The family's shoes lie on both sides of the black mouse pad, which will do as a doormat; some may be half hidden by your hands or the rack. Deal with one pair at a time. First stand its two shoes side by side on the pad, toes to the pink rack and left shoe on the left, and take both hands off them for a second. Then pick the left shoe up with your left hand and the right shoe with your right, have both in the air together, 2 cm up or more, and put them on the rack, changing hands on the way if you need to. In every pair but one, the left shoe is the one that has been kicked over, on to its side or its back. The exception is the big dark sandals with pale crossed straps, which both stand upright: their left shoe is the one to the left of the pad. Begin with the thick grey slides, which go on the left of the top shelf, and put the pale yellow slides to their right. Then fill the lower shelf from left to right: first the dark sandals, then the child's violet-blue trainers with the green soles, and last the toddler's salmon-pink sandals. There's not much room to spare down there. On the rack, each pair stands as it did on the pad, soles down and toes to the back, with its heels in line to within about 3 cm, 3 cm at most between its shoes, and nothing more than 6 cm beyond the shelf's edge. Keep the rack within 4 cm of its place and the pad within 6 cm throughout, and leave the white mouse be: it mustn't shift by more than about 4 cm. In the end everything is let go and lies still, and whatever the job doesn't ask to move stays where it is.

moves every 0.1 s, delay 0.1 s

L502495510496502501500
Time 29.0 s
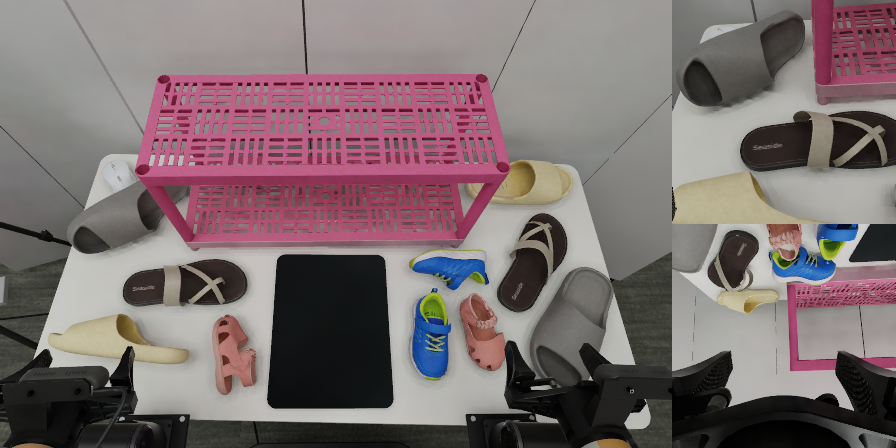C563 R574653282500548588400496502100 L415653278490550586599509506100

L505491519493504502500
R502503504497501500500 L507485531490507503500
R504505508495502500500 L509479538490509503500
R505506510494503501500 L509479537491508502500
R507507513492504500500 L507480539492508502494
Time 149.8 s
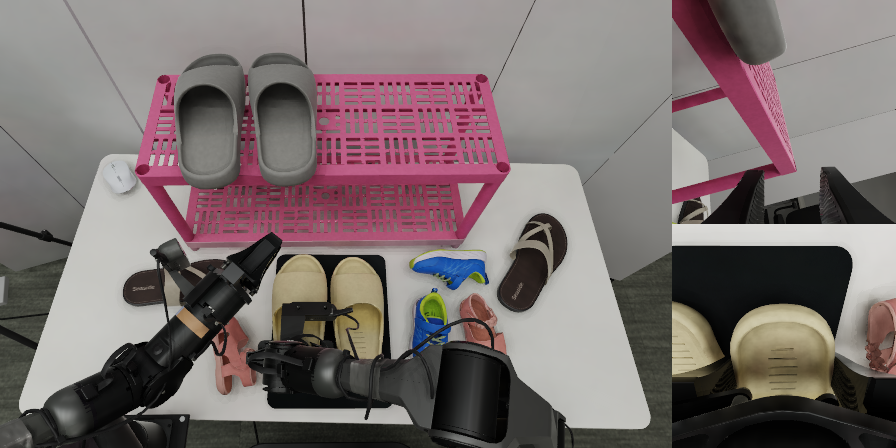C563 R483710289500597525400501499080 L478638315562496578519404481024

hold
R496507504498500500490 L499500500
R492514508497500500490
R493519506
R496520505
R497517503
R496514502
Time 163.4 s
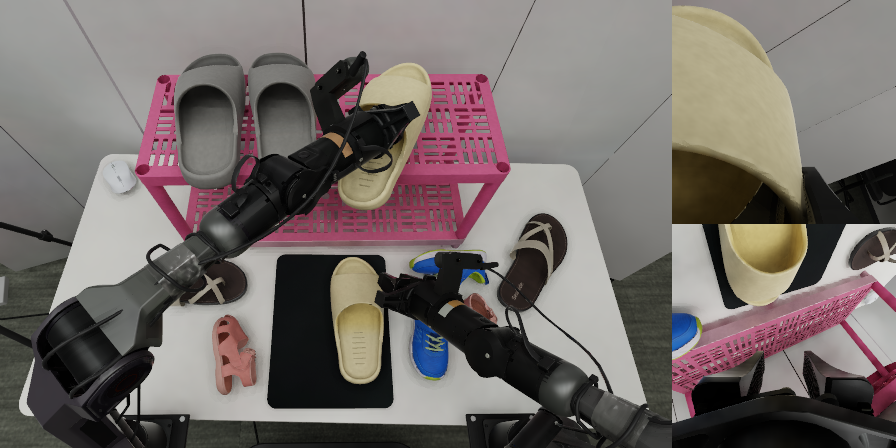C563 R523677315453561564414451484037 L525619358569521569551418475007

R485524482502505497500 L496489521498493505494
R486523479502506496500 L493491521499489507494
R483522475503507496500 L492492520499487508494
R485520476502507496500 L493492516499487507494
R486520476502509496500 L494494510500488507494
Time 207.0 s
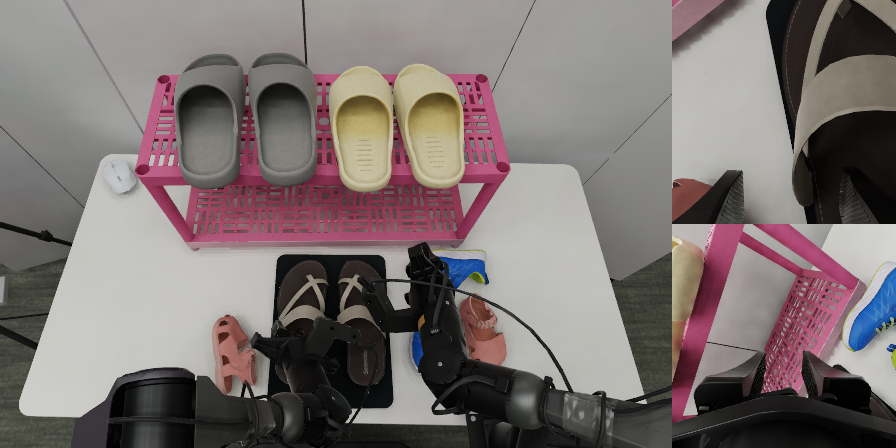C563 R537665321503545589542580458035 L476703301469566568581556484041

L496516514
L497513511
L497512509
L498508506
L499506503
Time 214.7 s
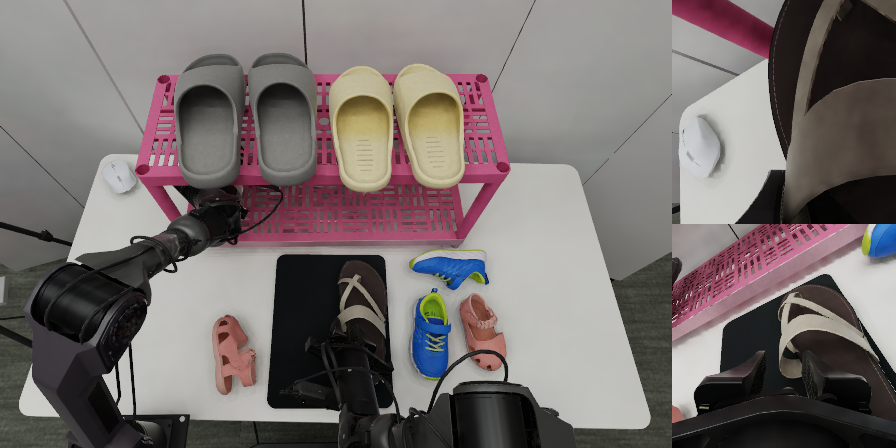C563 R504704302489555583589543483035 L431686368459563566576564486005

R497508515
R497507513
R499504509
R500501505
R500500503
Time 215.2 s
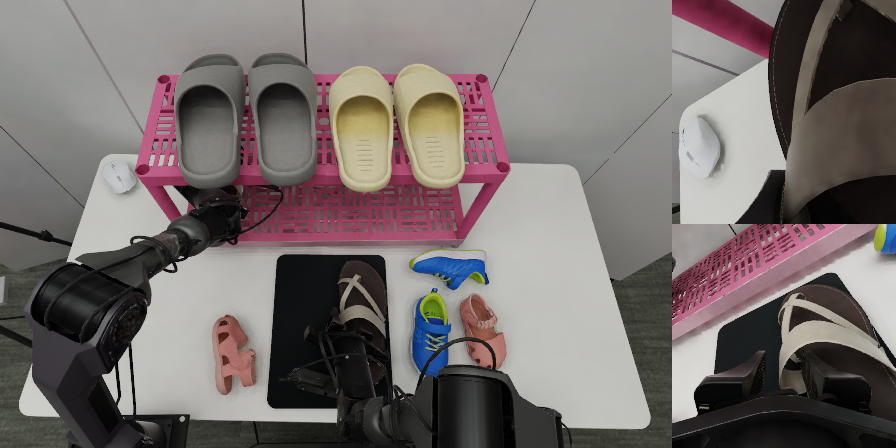C563 R503707307489555583589543483035 L431686368459563566576564486005

R500499502
R500499502
R501500502
R501500502500502502464
R501500502500501501464
R500500501500501500480
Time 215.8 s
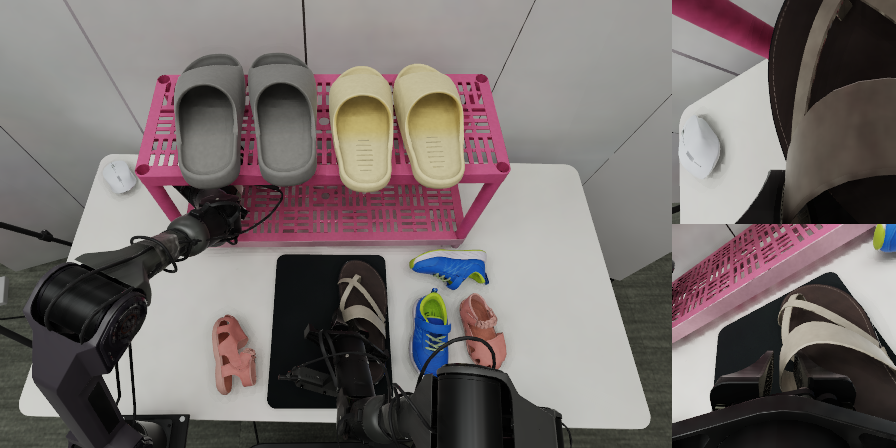C563 R503707308489555583588544482014 L431686368459563566576564486005

R500500500500500500493
R500490500500500500493
R500481500500500500494
R497470502 L501507501500502499496
R495462505502501500494 L501514501500504498496
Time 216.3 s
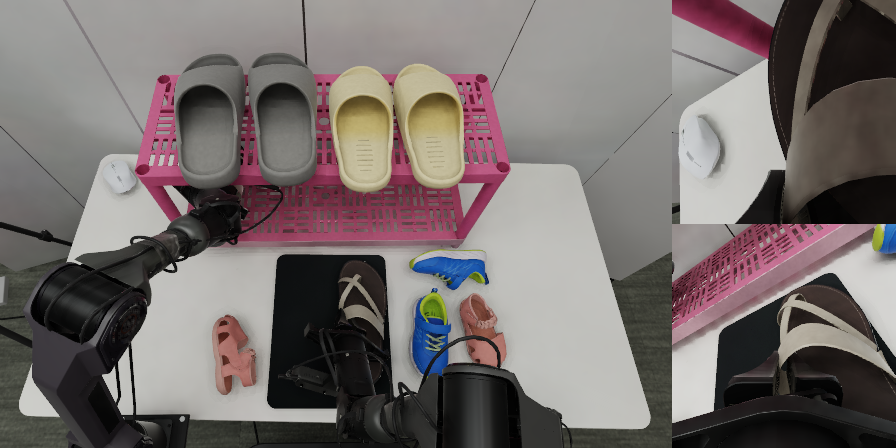C563 R503704308489556582588544481006 L431686368459563566576564486005

R494461506 L500517501500503499496
R495464506 L500518501
R494472508 L499517500
R492479510503502499494 L499518499
R491483511503502499494 L499514499
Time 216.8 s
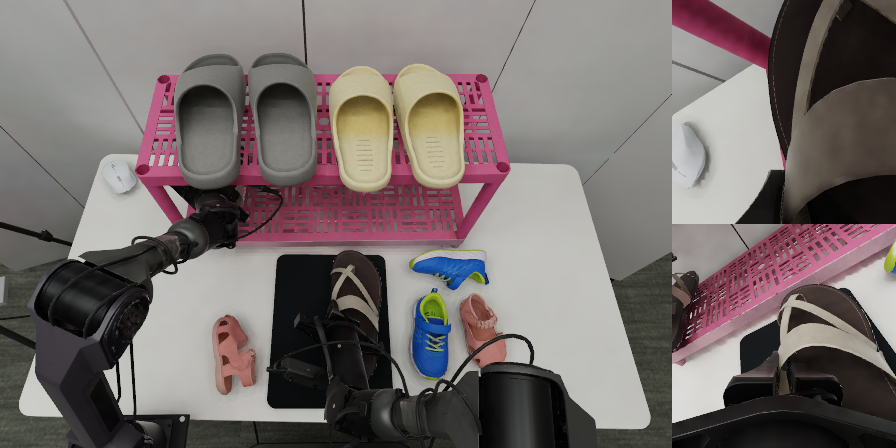C563 R499695309489557582588545481006 L431690368462563568577562485005

R490485512503503499494 L499511499
R491488512503503498494 L499508499
R492489512503503497494 L499507499
R492490512502502497494 L499507499
R492489512502502497494 L499507499
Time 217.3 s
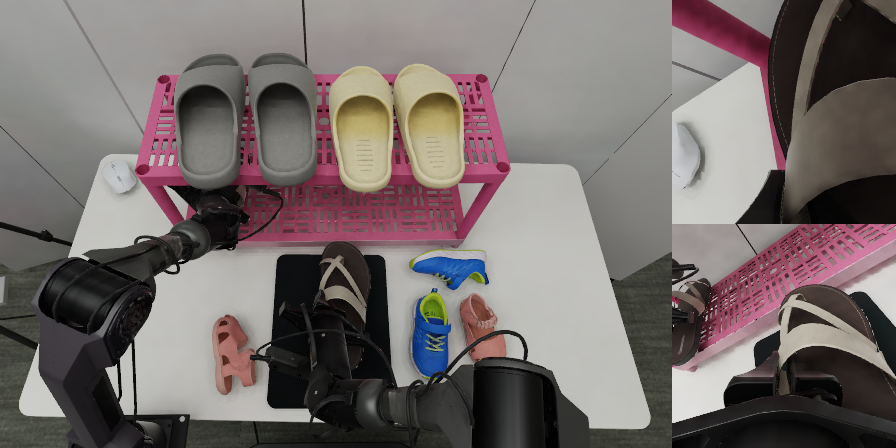C563 R493692312490556582587545479006 L431691368462563568577562485005

R491491513502502497494 L499506499499501501528
R491492513503502497494 L499504499499501500528
R496494509503502497494 L499502499499500500519
R500494506502501498494 L499503499
R503494504502501498494 L505496490
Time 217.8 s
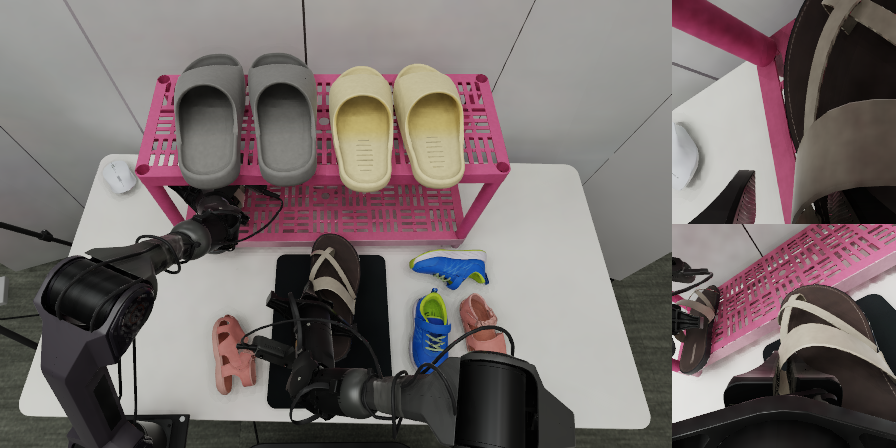C563 R489691316492556582587544479006 L431692368462563568576563484031

R503494503 L509489482
R503494503 L512492470498500497500
R503494503 L515497462497501495500
R503495502 L512502464496501495500
R502496502 L507506462495500490500
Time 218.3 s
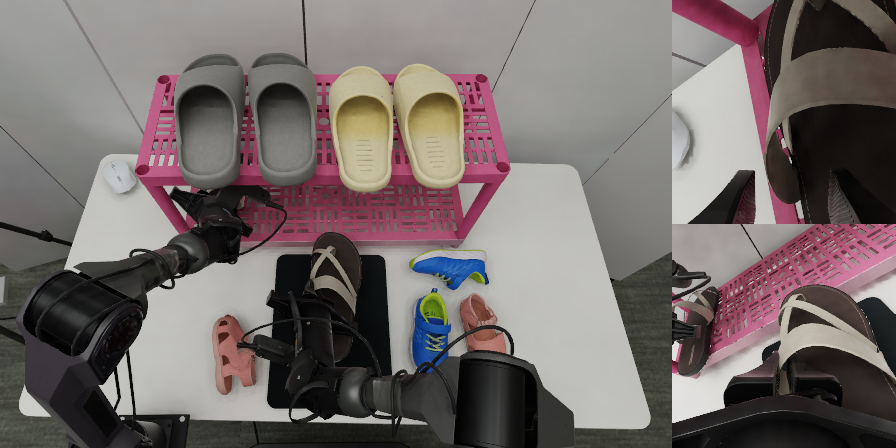C563 R489690317493556583588543479006 L435691359465566567577561480031

R501497501 L503508458494499486500
R500497500 L503508459495500485500
R500498500 L498502461496499482516
L492497461496498479516
L493496473497498483508
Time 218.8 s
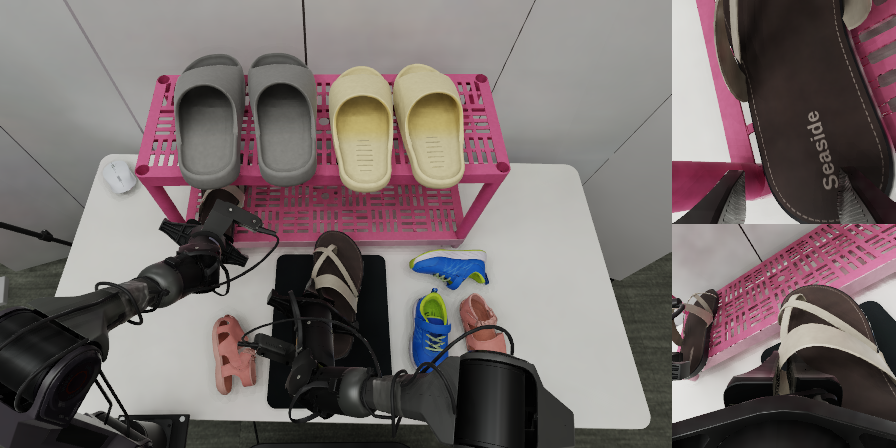C563 R490690317494555583588543479006 L435693343478576561587544477043

L493492476499496483517
L491488477500494482517
R495499503 L493480477501490480527
R491499507 L497474479502488481520
R488499509500501500494 L503468481501487481526
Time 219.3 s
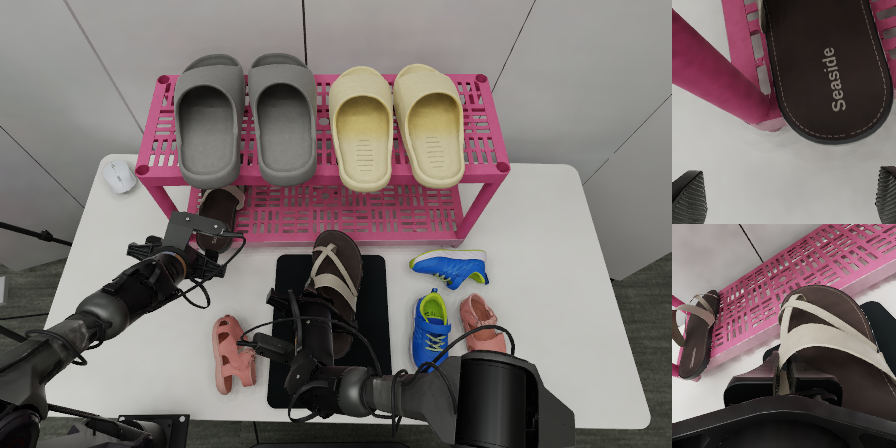C563 R489689317493555584587544479006 L430688332491581559597521486077

R488503510 L505464480500487481518
R492506507 L504473484499490487508
R489506511 L505471483501492485500
R484505516500501498494 L505467480503493483500
R486505513 L505473485503496486500
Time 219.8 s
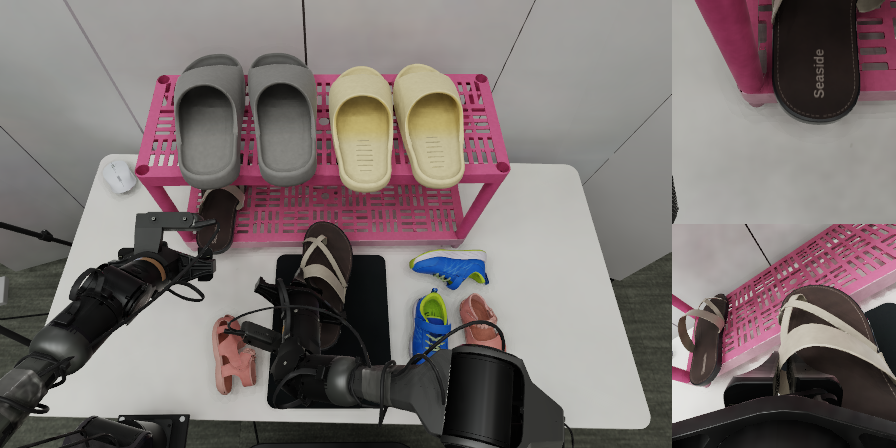C563 R483687322494554584587545478006 L430676324499581558600499503099

R483505518 L505478484504497486500
R478504524 L504480482506497486500
R480504522 L504485484506497488500
R480504525 L504493490503499493500
R477505528499498499494 L502498496501500497500
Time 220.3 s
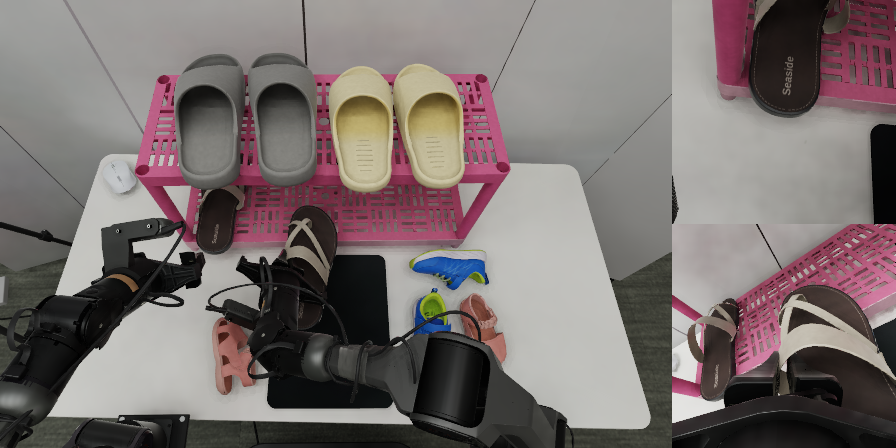C563 R475686331495554584586545477006 L431668318511576564598480508099

R474505532499497500494 L501499498
R480506522499497500494 L501499499
R481506523498496501494 L502499499
R479505528498495502494 L502499499
R475504535498494503494
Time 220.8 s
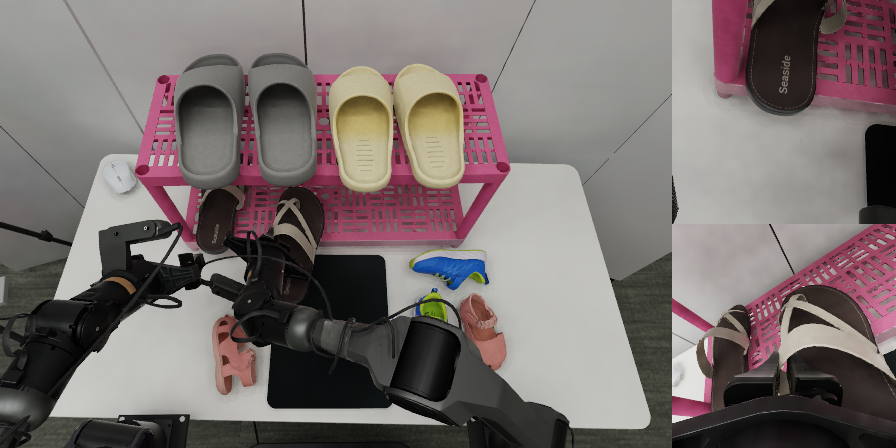C563 R468686344494554584586546477006 L431667317512576564597478508099

R481505526498494503494
R482504526498494503494
R481502528498493504494
R479500531499492505494
R483501526499493504494
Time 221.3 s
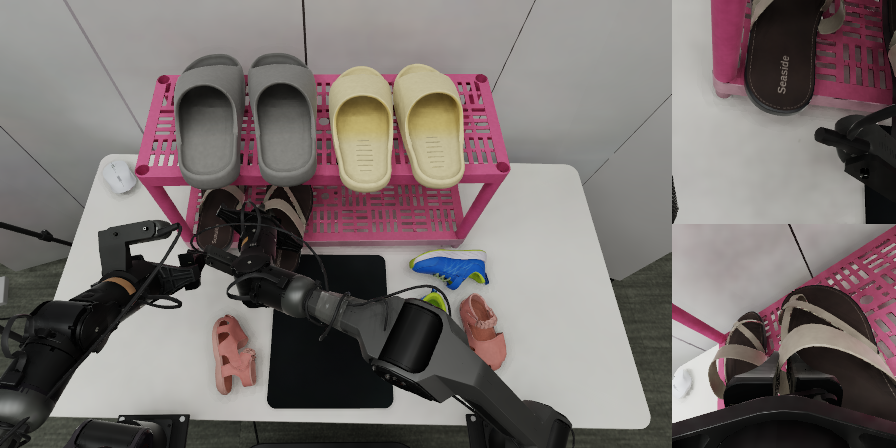C563 R463685356490555583585549479006 L431667317512576564597478508099

R484501521500493504494
R484501517500494504494
R484501515500494504494
R485501513500494503494
R486501510500494503494
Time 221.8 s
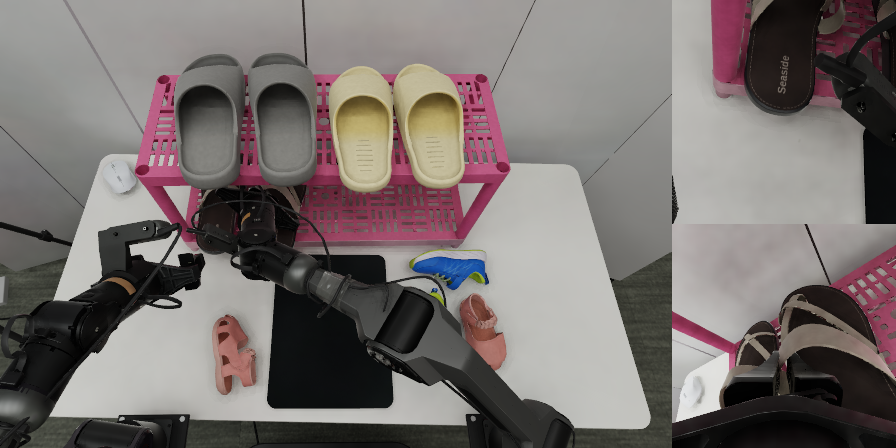C563 R460684365485554583584552482006 L431667317512576564597478508099

R487501508500495503494
R487501507500495503494
R487500507500495503494
R488500508501495503494
R488500506501495503494
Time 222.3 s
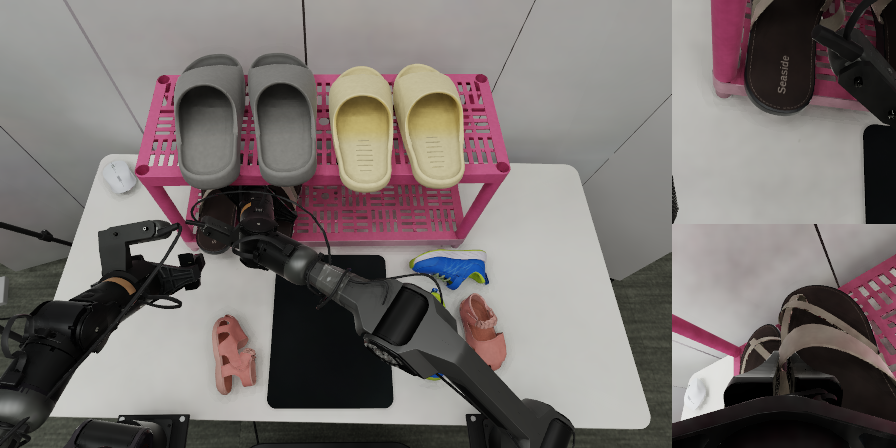C563 R459684369482554582583553483006 L431667317512576564597478508099

R489501503501496503494
R490501501500496503494
R490501499500496503494
R490501499500496502494
R490501500501496502494
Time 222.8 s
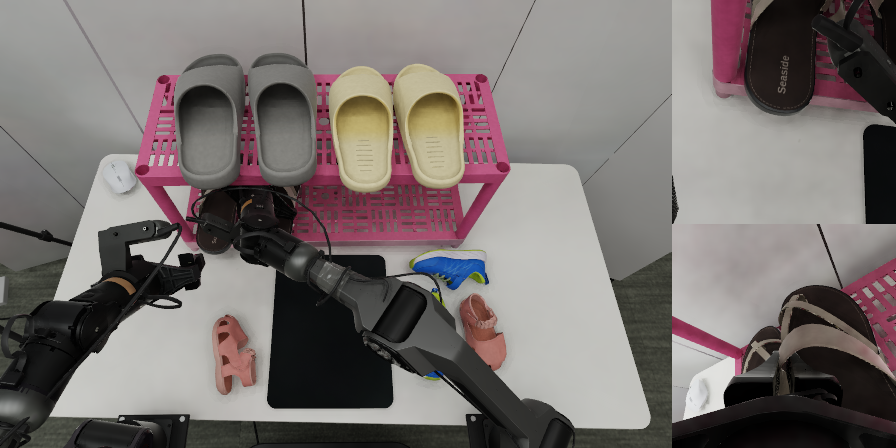C563 R458684370481554582583554484006 L431667317512576564597478508099

R492501500501497502494
R495501500
R498500500
hold
hold
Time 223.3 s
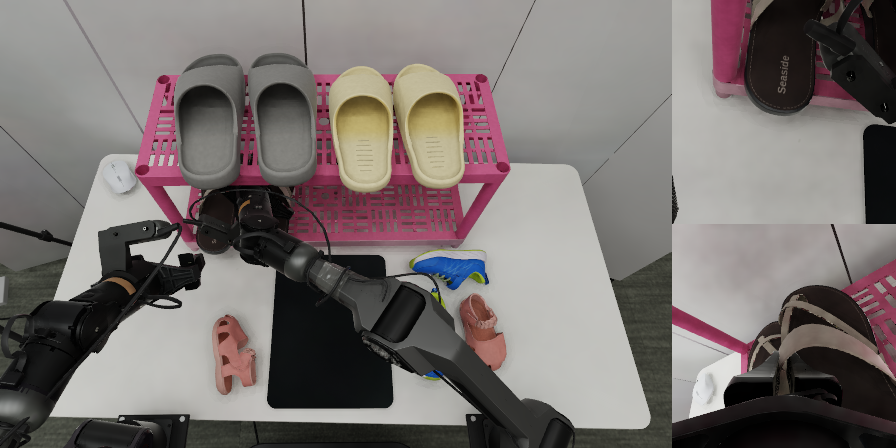C563 R456684370477553582582555487006 L431667317512576564597478508099

hold
hold
hold
hold
hold
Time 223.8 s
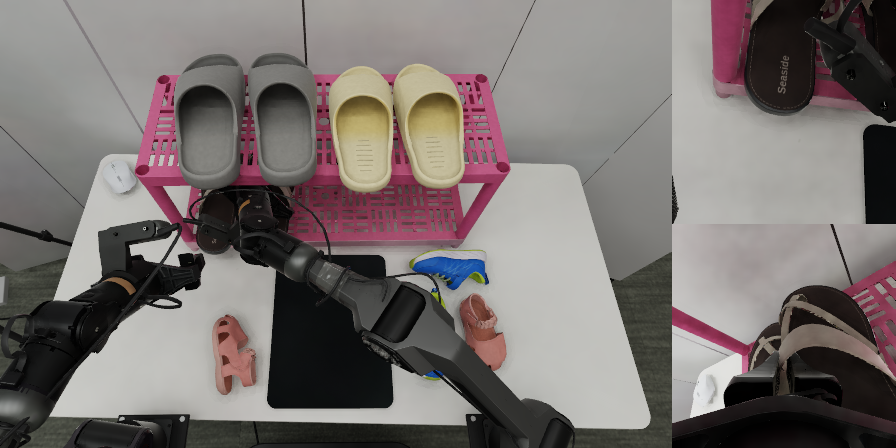C563 R456684370478553582582556487006 L431667317512576564597478508099

hold
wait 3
R500501500498498498494
R500503501496497496494
R500506501495495494494
R501509502494495493494
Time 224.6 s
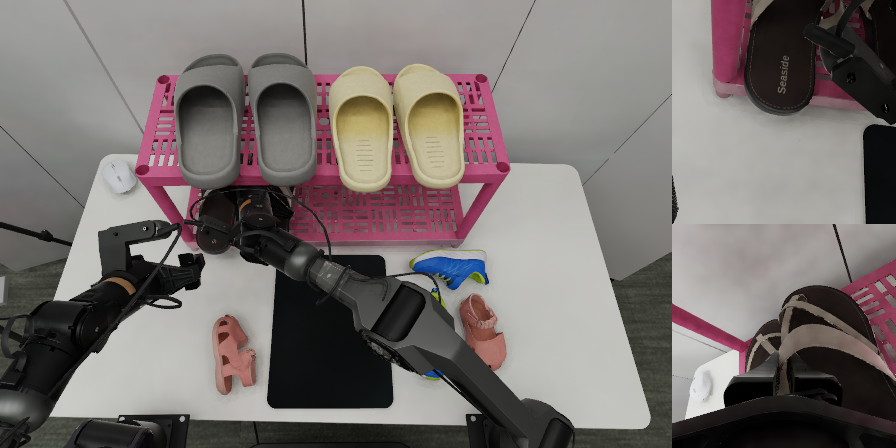C563 R456685370477555580584553487006 L431667317512576564597478508099

R503512502495497494494
R504512501496499496494
R503512501497500497494
R502508501
R502508500
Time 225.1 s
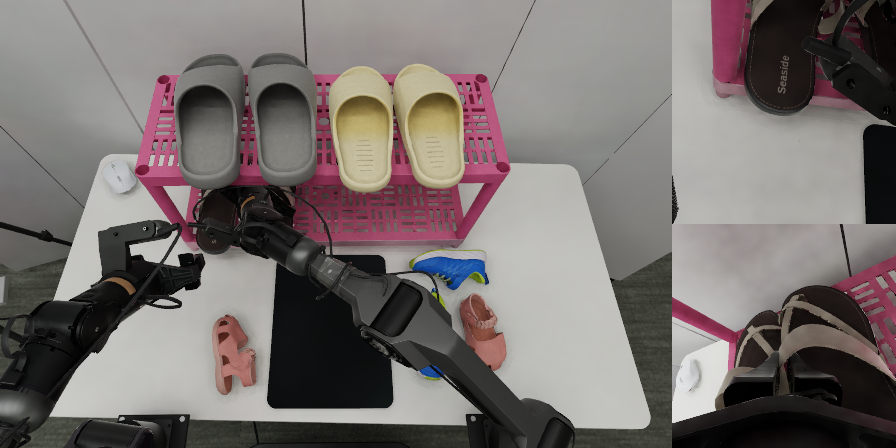C563 R456689370476560576587548489006 L431667317512576564597478508099

R502508500
R502507501
R502506501
R502505501
R501503501
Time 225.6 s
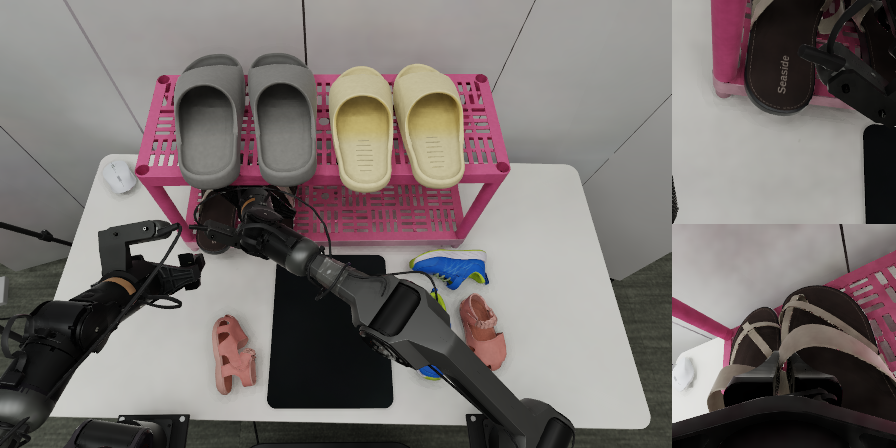C563 R456691370477561576587547488006 L431667317512576564597478508099

R501503500
R501503501
R501503501
R501503501500500500526
R501503500500500500526
R501502500500500500517
R501502500
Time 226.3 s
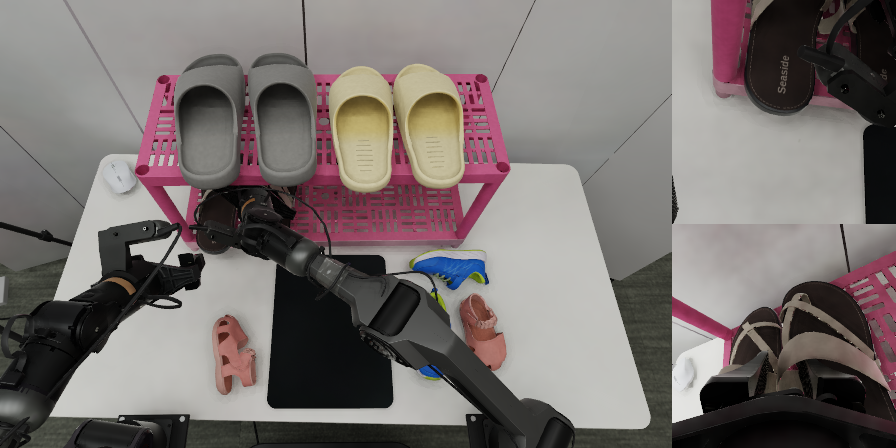C563 R456691370477561576587547489030 L431667317512576564597478508099

R502502500
hold
hold
hold
R500498501
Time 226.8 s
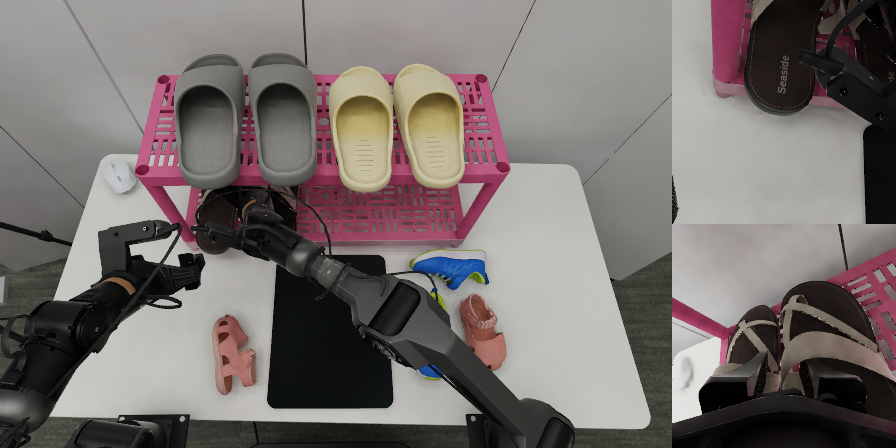C563 R456692370477561576588547488031 L431667317512576564597478508099

R500498501
R500498500
R500498500
R500498500
R500498500
R500498500
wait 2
R502492491
R505486482
R511483472498503501500
R513483464497505502500
R509486466497504503500
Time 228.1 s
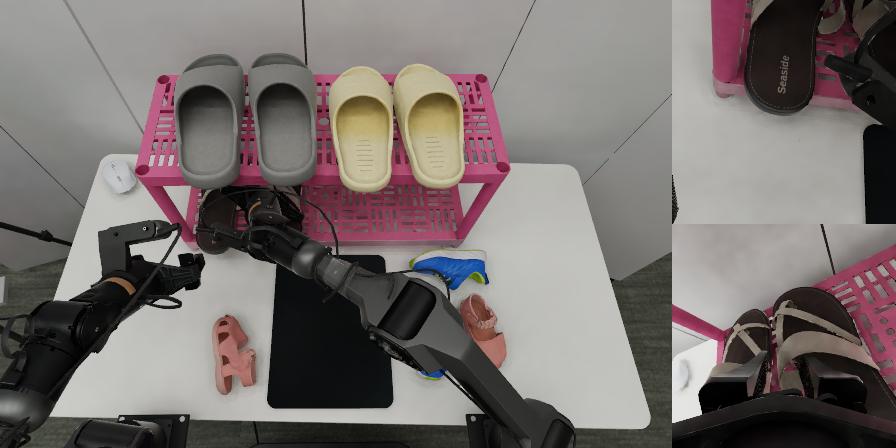C563 R462687365480562576587547484031 L431667317512576564597478508099

R515498471495510504500
R523510477492515506500
R528516481489519507500
R529517484488521508500
R526517485488521509500
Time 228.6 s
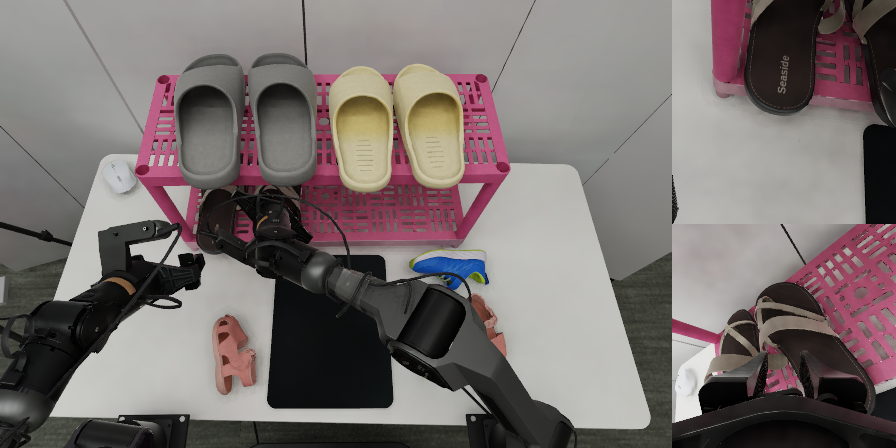C563 R469686357485566574579553468031 L431667317512576564597478508099

R526517486488522510500
R527518488488522510500
R528518489488522510500
R528517489487522510506
R527517488487522510506
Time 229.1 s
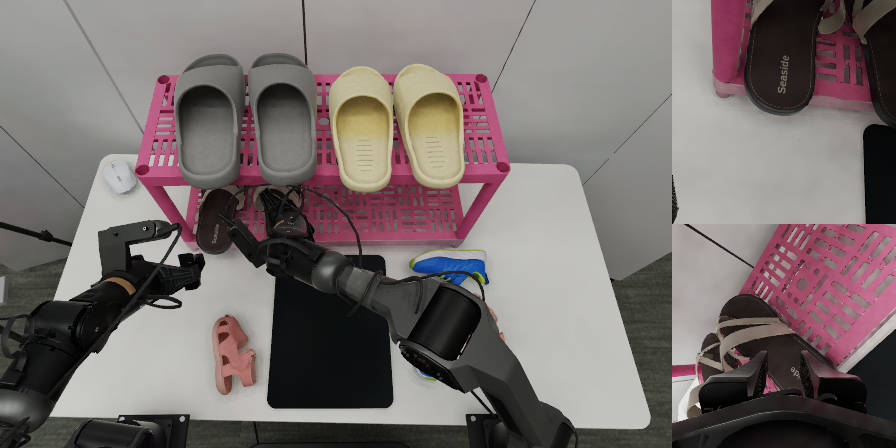C563 R479691353495575566557557441032 L431667317512576564597478508099

R527516487487522510506
R528516487487521510500
R529515486488521510500
R529515486488521511500
R528514485488521511506
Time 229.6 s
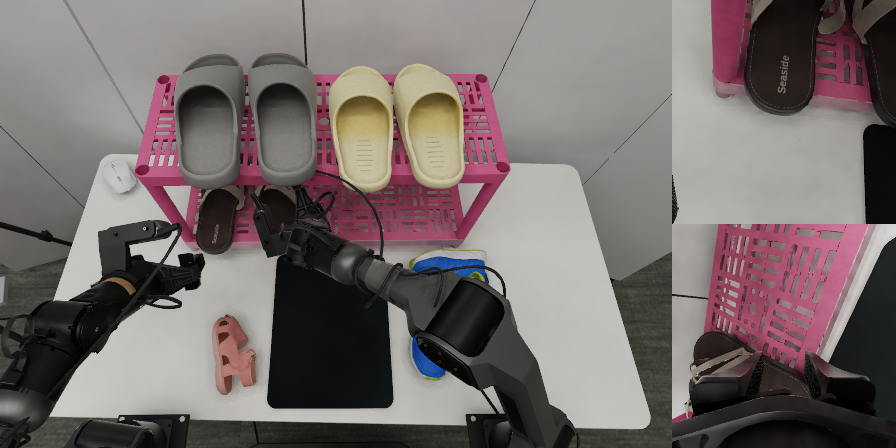C563 R491695350501583555528553420039 L431667317512576564597478508099

R527513484488521512506
R525511483489521513506
R525511483490521513500
R525510482490521513505
R525509482490520513500
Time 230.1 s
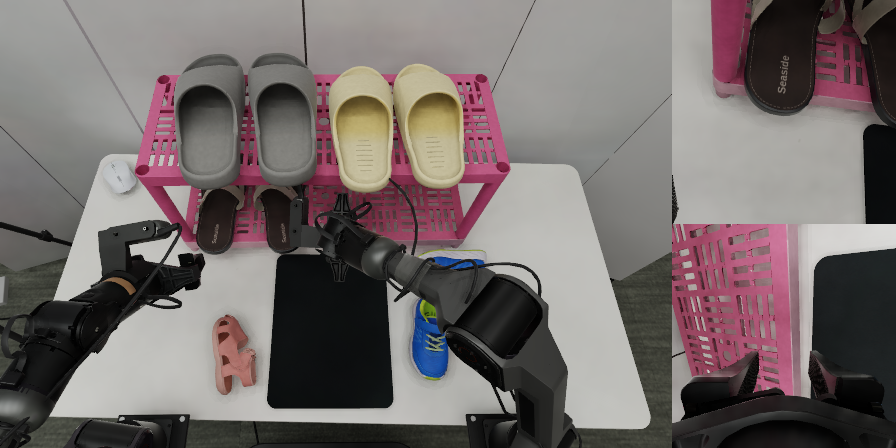C563 R505698344502591542490542410050 L431667317512576564597478508099

R525508482491520513500
R525507481491521513500
R524506481492521513506
R524505480492521513506
R524503480492522513506
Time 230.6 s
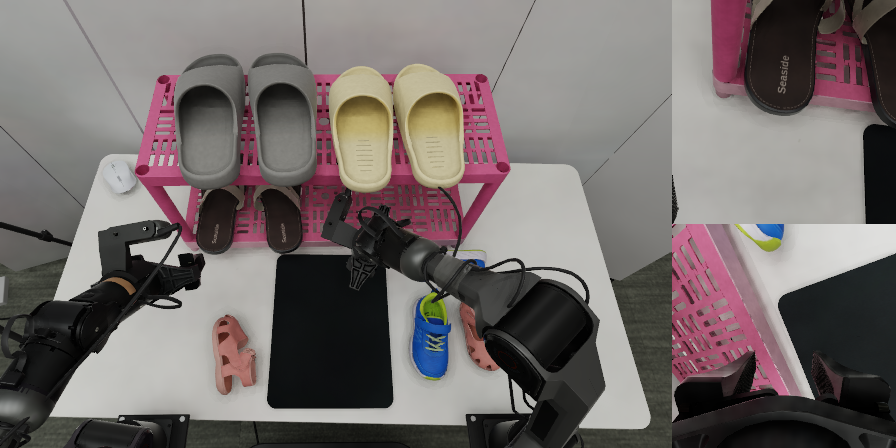C563 R517699337497594533458529414056 L431667317512576564597478508099

R524502480492522512500
R523501480492522512500
R522501480492522512500
R521500480492522512506
R521499480492522512506
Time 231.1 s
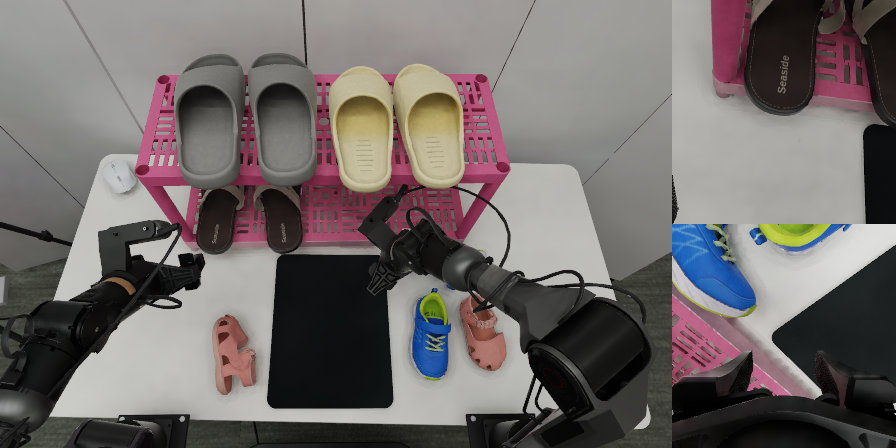C563 R528698331492596528432515428061 L431667317512576564597478508099

R520499480492522512505
R520498481492522511500
R518498483492522511505
R518498483492522511500
R517499484490521511500
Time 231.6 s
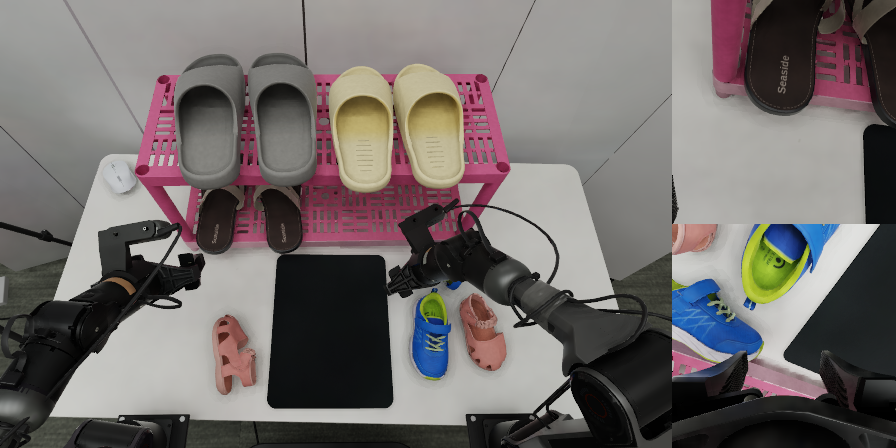C563 R538695324485596524410497456071 L431667317512576564597478508099

R517501485489521511500
R516502486488521511506
R515502487488520511506
R514502489488519511505
R512502490487519511500
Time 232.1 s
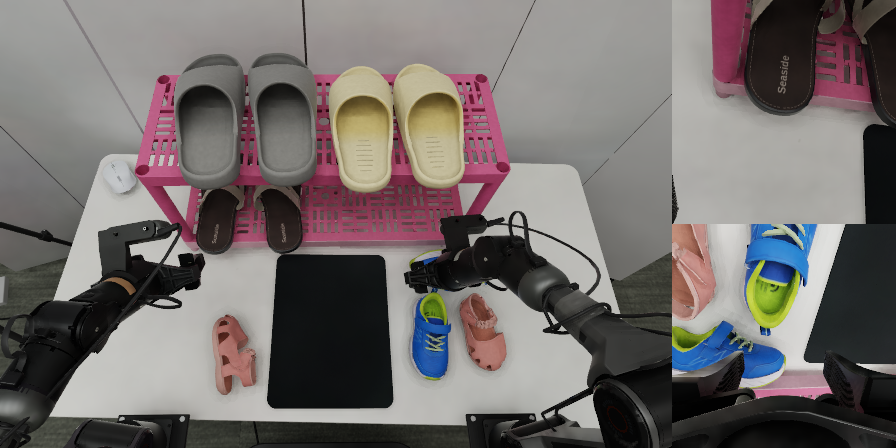C563 R546694321478596519403481484077 L431667317512576564597478508099

R511502492487518511500
R510502492487518512500
R508501494487519512500
R507500496486519513500
R506500497486519513500
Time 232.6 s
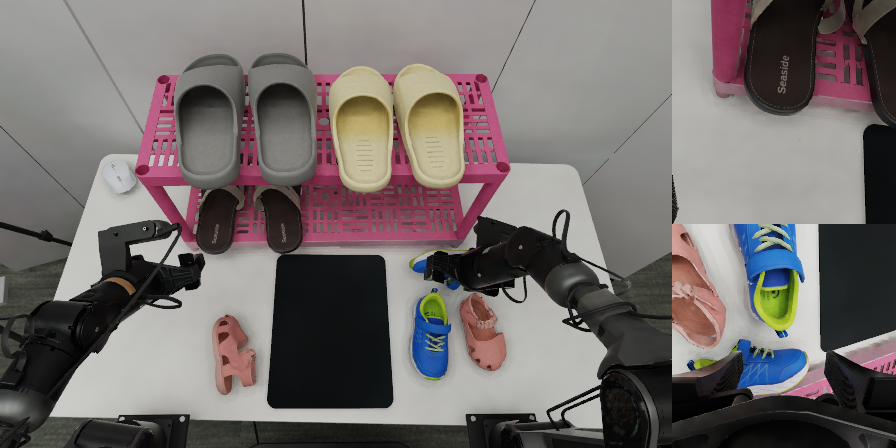C563 R553693321469594515408466518079 L431667317512576564597478508099

R505499499486519513500
R503498500486519513500
R503497501486519514500
R502497501486519514500
R502496501486518514500
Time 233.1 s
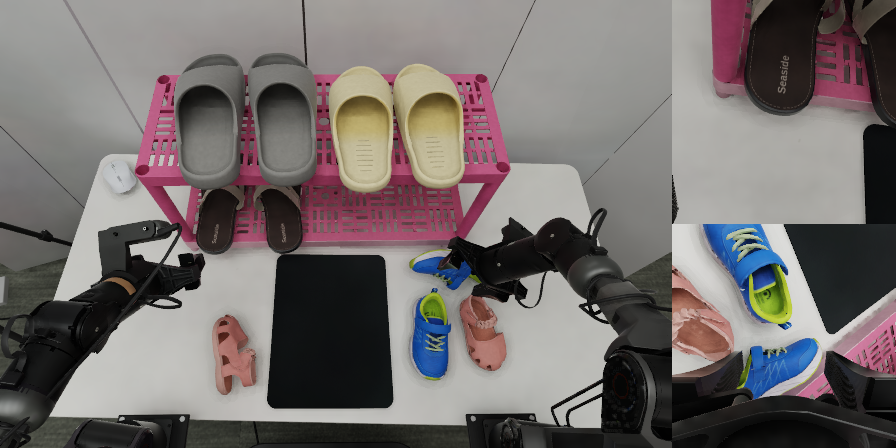C563 R558691322460591512422459546079 L431667317512576564597478508099

R502496502486518514500
R501496503486518515500
R501496504486519515500
R501496504486519515500
R501497505486519515500
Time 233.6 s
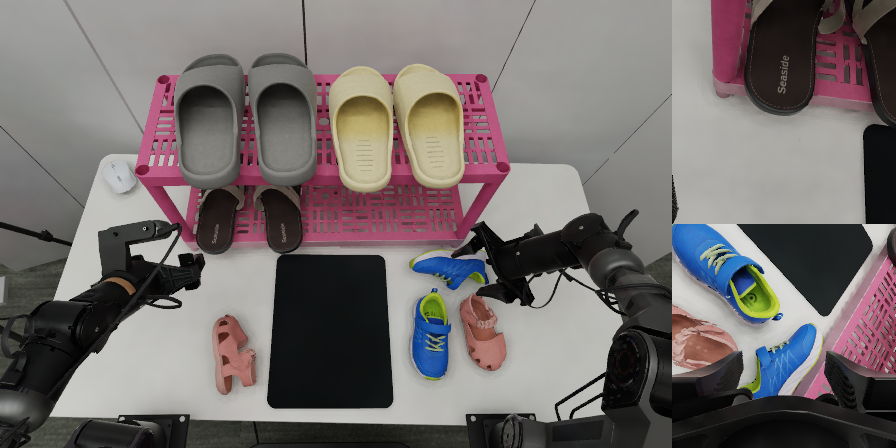C563 R562689324448585513448457574079 L431667317512576564597478508099

R501497505486518515500
R501499506487518515500
R501501507487518516500
R502506509486518516500
R503509511486517517500
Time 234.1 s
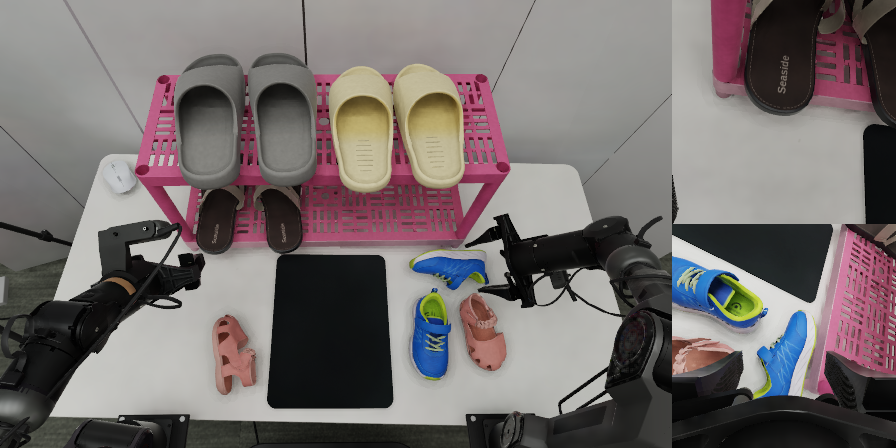C563 R566689326439578516478464591079 L431667317512576564597478508099

R501514510489512514500
R498515508492507511500
R496514506495503508500
R496512506496502506500
R496511506498502505500
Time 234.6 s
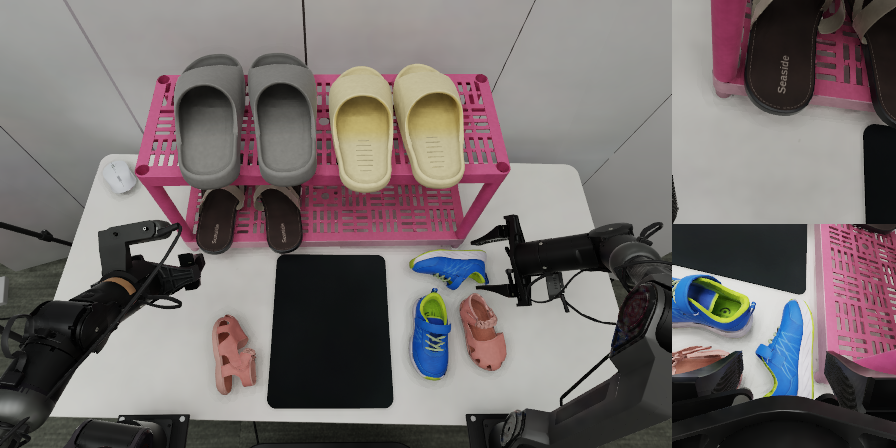C563 R568694329434573516493473596079 L431667317512576564597478508099

R497510506498501505500
R497510506498501505500
R497510506498501505500
R497510505499501504500
R497507505500500503500
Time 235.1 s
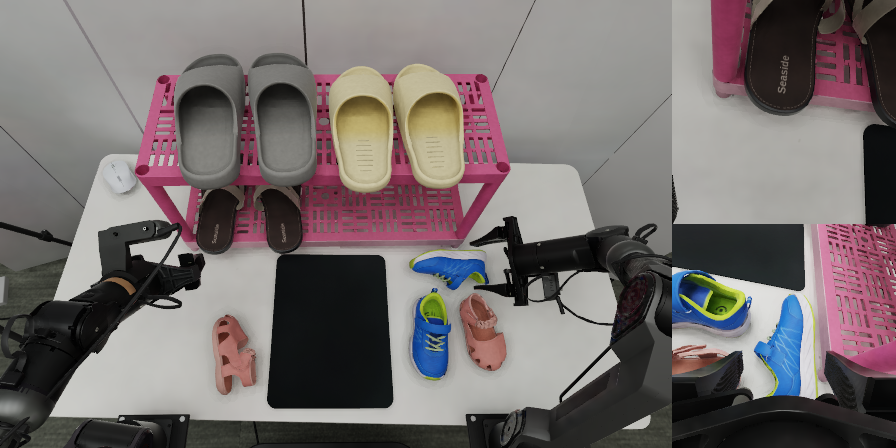C563 R569697330432571515496475597079 L431667317512576564597478508099

R496505504500500503500
R496503503500500503500
R496503503500500503500
R496503503500499503500
R495503502500499503500
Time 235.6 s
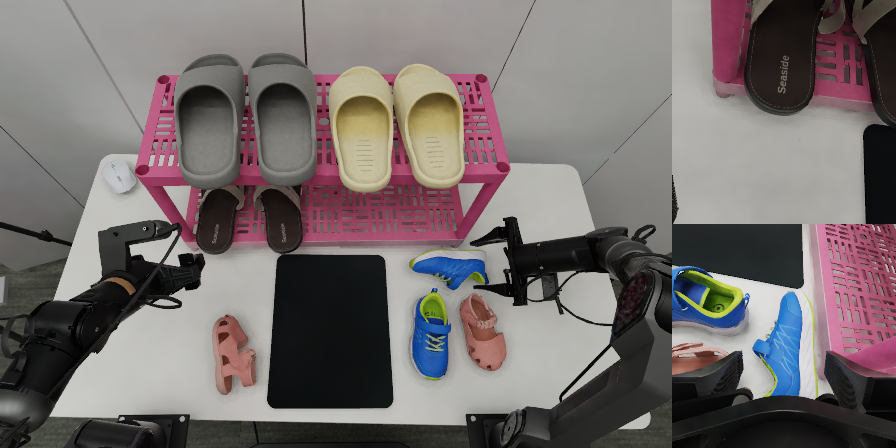C563 R569698331432571516497475597079 L431667317512576564597478508099

R496501501
R496500501
R497499500
R497499499
R498499499
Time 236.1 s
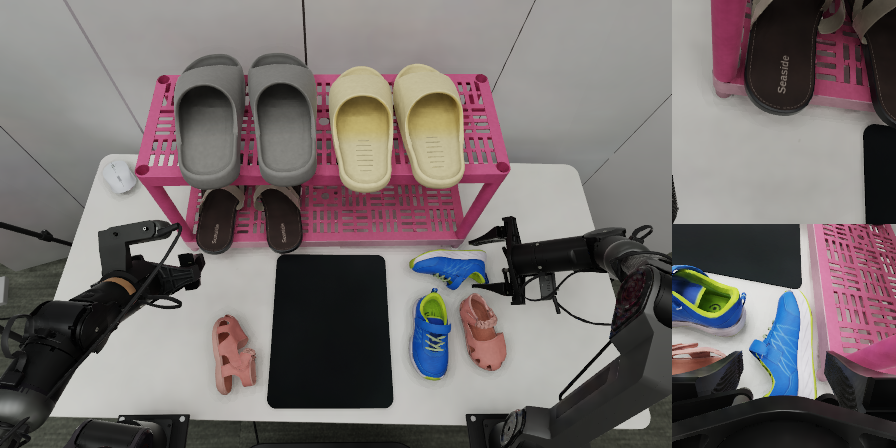C563 R569699331430570517498475597079 L431667317512576564597478508099

R498499499
hold
hold
hold
R499510502502501497500
R498520505504502495500
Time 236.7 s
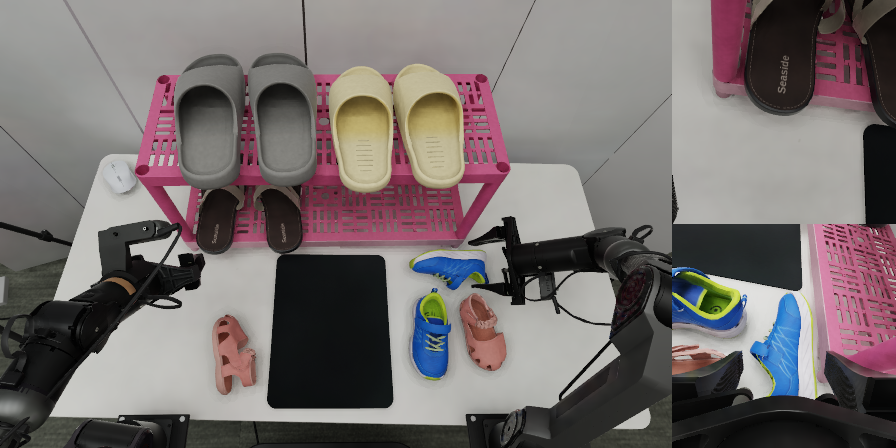C563 R568699331430569516497475597079 L431667317512576564597478508099

R499529507504503494500
R501533507503503495500
R502529507502502496500
R502525506
R501520504
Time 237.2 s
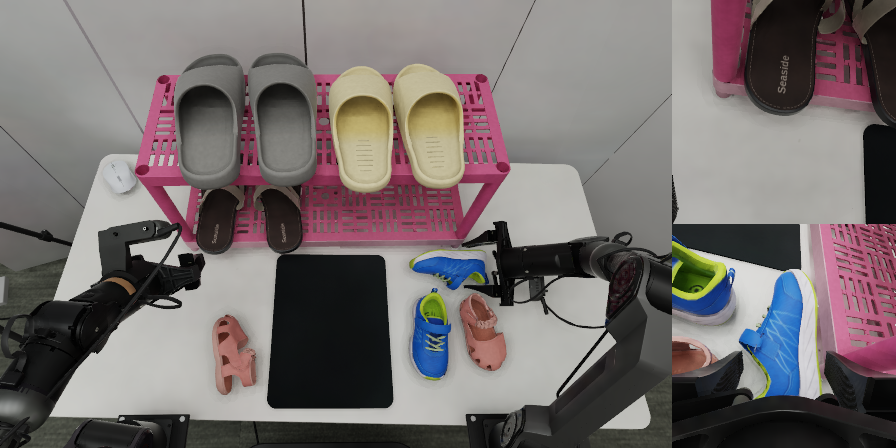C563 R568709334433571521498470595079 L431667317512576564597478508099

R502517504
R503511503
R503507503
R503504502
R503503502
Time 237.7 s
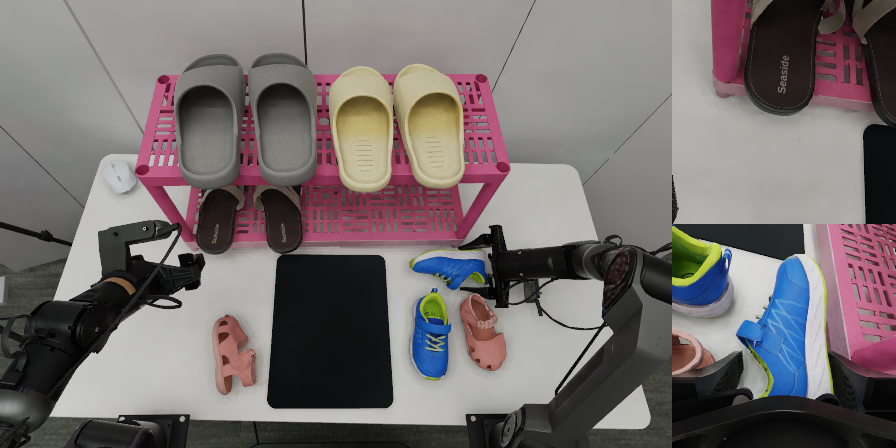C563 R567713335433571521498471596079 L431667317512576564597478508099

R503503502500500498460
R503503502500500498460
R502503501500500498460
R501503499499500499460
R501491499499500499460
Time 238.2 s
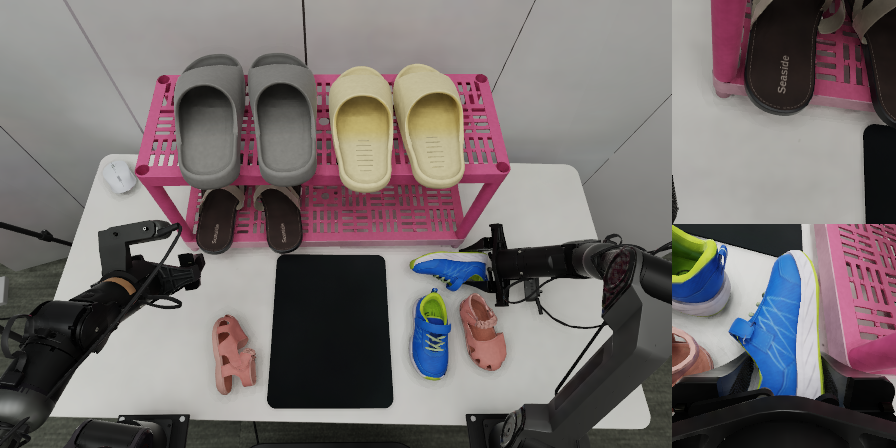C563 R568713336434572521498470595059 L431667317512576564597478508099

R501479499499500499460
R497465497500503500490 L505502499500500497500
R493454496502505502490 L511505498500500494500
R489456494502505504490 L513505498500500493500
R477462489501508506490 L517505499501499491500
